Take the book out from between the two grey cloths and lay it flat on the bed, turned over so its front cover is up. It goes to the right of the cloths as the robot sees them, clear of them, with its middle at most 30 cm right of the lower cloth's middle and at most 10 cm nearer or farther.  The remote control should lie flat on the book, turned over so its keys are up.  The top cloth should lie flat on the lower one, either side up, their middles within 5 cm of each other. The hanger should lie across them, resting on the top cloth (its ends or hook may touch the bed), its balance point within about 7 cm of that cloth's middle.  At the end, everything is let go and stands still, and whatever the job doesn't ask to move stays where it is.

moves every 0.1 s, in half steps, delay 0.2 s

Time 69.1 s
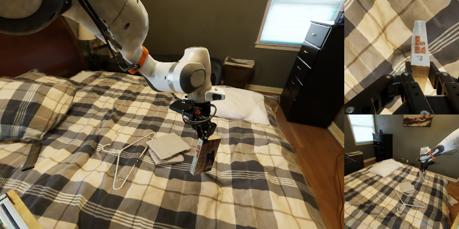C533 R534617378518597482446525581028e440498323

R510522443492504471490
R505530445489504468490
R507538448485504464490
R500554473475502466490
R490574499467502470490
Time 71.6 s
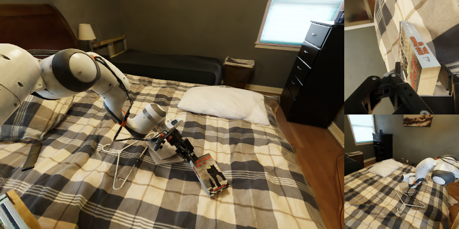C533 R530653384564544437479589541054e426544360

hold
R498496501
R499508498513500506500
R502518494524500511500
R502530492537500517500
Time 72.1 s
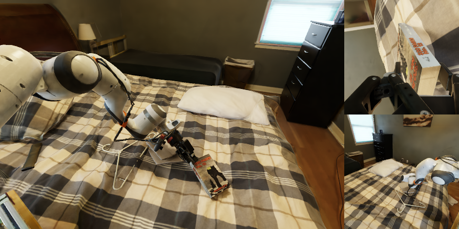C533 R530654383563544436478589540054e427544359

R502536486544500521500
R497536482544500519500
R490536483544502519500
R481528486533502514500
R476522489524502511500
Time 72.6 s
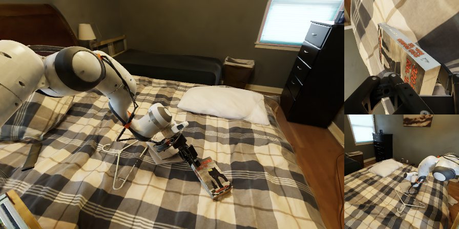C533 R533660383559558444471580553054e431541357

R475512493515502506500
R476504497512500503500
R472498509510500503500
R472494517510500501500
R468470524508500500500
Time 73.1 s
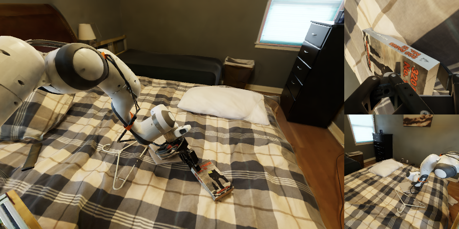C533 R533665382555567451467572561054e434538355

R468446530508500500500
R469406526506502500511
R468374516504502501511
R468354503501502502524
R467346492501502504515
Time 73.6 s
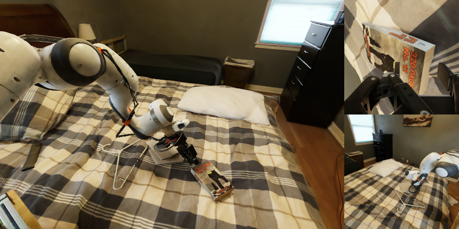C533 R532660387556568453467570563056e433535355

R467388484501500504514
R469434478
R470476475
R472500475
R475504478
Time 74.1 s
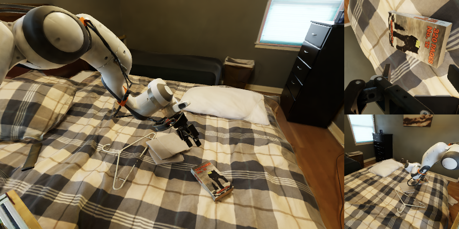C533 R531636391555569454468569565081e429520350

R480502484
R482498489
R490496493
R494496498
hold
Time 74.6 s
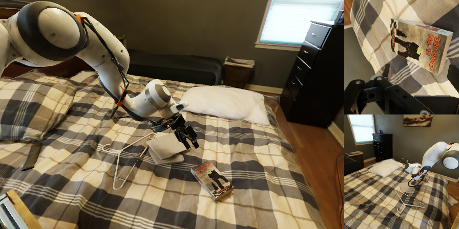C533 R528637388555569452467570563081e428518350

hold
R502504501
R501506502
R501504502
R503502503
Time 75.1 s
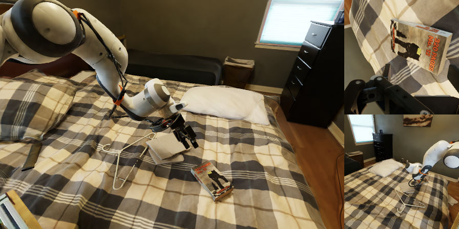C533 R527636387555570453466569564081e427517349

R503502503
R503502503
R503502503
R503502503
R501504504e501506502
R491506510496492501500e497504503
R476512518488480505500e493502504
R459518528479466506500e486500504
R439524537472452511500e479496506
R421528544463438512500e474492505
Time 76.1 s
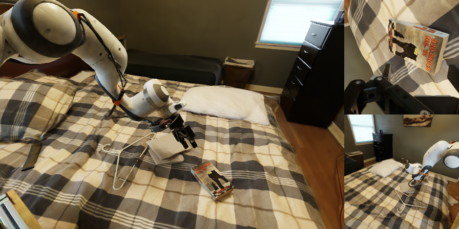C533 R526637388555570454465569563081e427517349

R402530551458426515500e468486503
R386530556452416515500e464482502
R368528561447406516500e459474498
R348524564443398517500e456468493
R329522567441388516500e453464490
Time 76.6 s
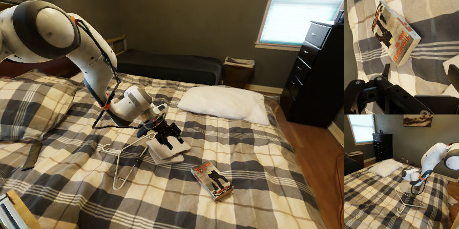C533 R509645400567565465440576524081e421517351

R312520566438380513500e450460487
R292518562437374509500e448458485
R276516555436368504500e447458481
R259514547438362499500e446456478
R246510534439358495500e447456476
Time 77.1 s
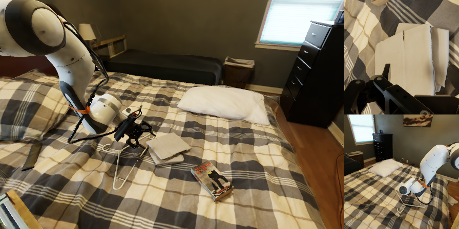C533 R473653415577563496443566451081e412514352

R237506517443356490500e448456472
R230500498446354484500e448456470
R227494479454352480500e449454467
R231490457459352478500e450456465
R239486437466356475500e452456463
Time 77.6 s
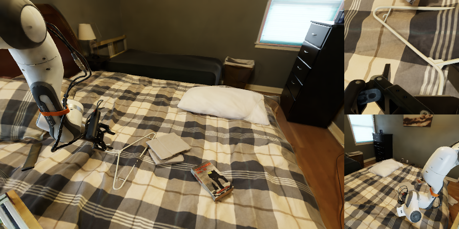C533 R421659422562568540515539409081e401509350

R251480417472360473500e457458462
R268476403481364474500e459458461
R288474390487372473500e464460460
R313472385491380474500e466462461
R336472384497390476500e471464462
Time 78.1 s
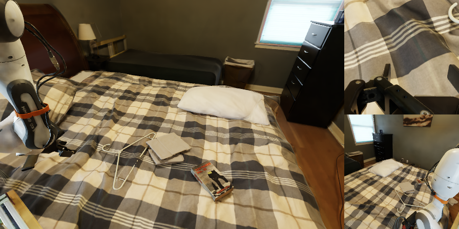C533 R370660409521573565587517453081e392504346

R362470389500400479500e475466464
R388470399501414482500e479470465
R413472412502428486500e482472468
R436474433503442488500e488474471
R458476457504460493500e492478477
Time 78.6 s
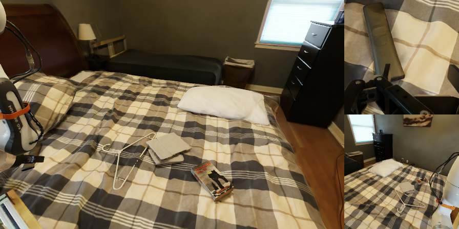C533 R340659387487575565599505515081e386501342

R477480479504476495500e495482480
R490482493503486497500
R494482500502490499500
R494482500502490499500
R496482501502492499500
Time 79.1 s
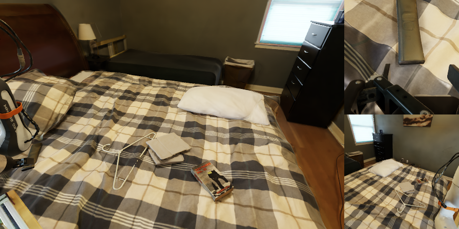C533 R334658379478575562595501532081e385500340

R496484501502492499500
R496486501
R498488501
R498494499
hold
